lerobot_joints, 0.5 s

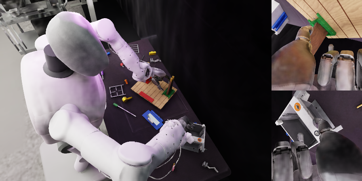R joints 134 -55 -71 98 -148 -7 -3, 507 -354 141, 55 -44 -71, -63 -78 0, 42, tips -54 -69 198, -51 -121 198, -27 -77 97, -7 -80 91, 11 -88 81. L joints 103 -10 -50 75 -26 -41 -21, 570 9 84, 22 -46 -86, 89 45 -1, 63, tips -56 59 196, -56 133 197, -27 77 97, -6 80 92, 12 87 83. Camera 120 -559 1063, 22 52 -83, 92 -40 -1
{"right_j1.pos": 134.3, "right_j2.pos": -55.3, "right_j3.pos": -70.7, "right_j4.pos": 97.9, "right_j5.pos": -147.6, "right_j6.pos": -7.1, "right_j7.pos": -2.6, "right_grip.pos": 44, "right_thumb_x.pos": -53.9, "right_thumb_y.pos": -69.0, "right_thumb_z.pos": 197.5, "right_index_x.pos": -51.3, "right_index_y.pos": -121.3, "right_index_z.pos": 198.1, "right_middle_x.pos": -27.1, "right_middle_y.pos": -77.3, "right_middle_z.pos": 96.5, "right_ring_x.pos": -6.6, "right_ring_y.pos": -79.9, "right_ring_z.pos": 91.0, "right_little_x.pos": 11.0, "right_little_y.pos": -88.0, "right_little_z.pos": 81.0, "left_j1.pos": 102.6, "left_j2.pos": -10.1, "left_j3.pos": -50.1, "left_j4.pos": 74.7, "left_j5.pos": -26.1, "left_j6.pos": -40.5, "left_j7.pos": -20.7, "left_grip.pos": 65, "left_thumb_x.pos": -56.0, "left_thumb_y.pos": 59.5, "left_thumb_z.pos": 196.5, "left_index_x.pos": -55.7, "left_index_y.pos": 133.3, "left_index_z.pos": 197.2, "left_middle_x.pos": -27.2, "left_middle_y.pos": 77.1, "left_middle_z.pos": 97.2, "left_ring_x.pos": -6.5, "left_ring_y.pos": 80.5, "left_ring_z.pos": 92.4, "left_little_x.pos": 12.0, "left_little_y.pos": 87.4, "left_little_z.pos": 83.2}

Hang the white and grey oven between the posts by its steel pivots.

{"right_j1.pos": 127.6, "right_j2.pos": -48.3, "right_j3.pos": -73.4, "right_j4.pos": 90.3, "right_j5.pos": -143.6, "right_j6.pos": -12.4, "right_j7.pos": -8.5, "right_grip.pos": 36, "right_thumb_x.pos": -51.9, "right_thumb_y.pos": -72.7, "right_thumb_z.pos": 196.6, "right_index_x.pos": -49.4, "right_index_y.pos": -116.7, "right_index_z.pos": 197.2, "right_middle_x.pos": -27.0, "right_middle_y.pos": -77.2, "right_middle_z.pos": 96.6, "right_ring_x.pos": -6.6, "right_ring_y.pos": -79.9, "right_ring_z.pos": 90.9, "right_little_x.pos": 11.0, "right_little_y.pos": -88.0, "right_little_z.pos": 80.9, "left_j1.pos": 102.6, "left_j2.pos": -10.1, "left_j3.pos": -50.1, "left_j4.pos": 74.7, "left_j5.pos": -26.1, "left_j6.pos": -40.5, "left_j7.pos": -20.7, "left_grip.pos": 68, "left_thumb_x.pos": -55.7, "left_thumb_y.pos": 60.2, "left_thumb_z.pos": 196.5, "left_index_x.pos": -55.4, "left_index_y.pos": 132.5, "left_index_z.pos": 197.1, "left_middle_x.pos": -27.2, "left_middle_y.pos": 77.1, "left_middle_z.pos": 97.2, "left_ring_x.pos": -6.5, "left_ring_y.pos": 80.5, "left_ring_z.pos": 92.4, "left_little_x.pos": 12.0, "left_little_y.pos": 87.4, "left_little_z.pos": 83.1}
